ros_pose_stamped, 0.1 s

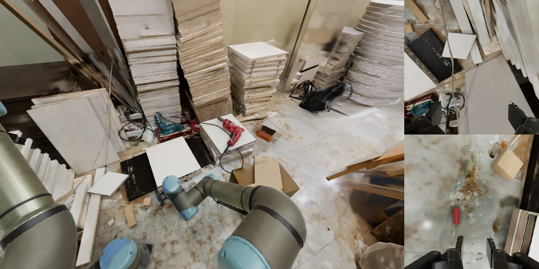R 302 172 76, 24 17 -96, 72 63 29, 35. L 265 685 562, 46 -2 -89, 1 100 -2, 88. Camera -73 -12 987, 70 2 -71, 5 -100 2
right_pose: {position: {x: 0.3019, y: 0.1721, z: 0.0763}, orientation: {x: 0.410, y: 0.900, z: 0.126, w: 0.075}}
right_gripper: {position: 0.0350}
left_pose: {position: {x: 0.2651, y: 0.6846, z: 0.5620}, orientation: {x: 0.004, y: 0.972, z: -0.011, w: 0.236}}
left_gripper: {position: 0.0876}

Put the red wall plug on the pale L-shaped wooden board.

right_pose: {position: {x: 0.2748, y: 0.1847, z: 0.0664}, orientation: {x: 0.394, y: 0.919, z: 0.019, w: 0.010}}
right_gripper: {position: 0.0328}
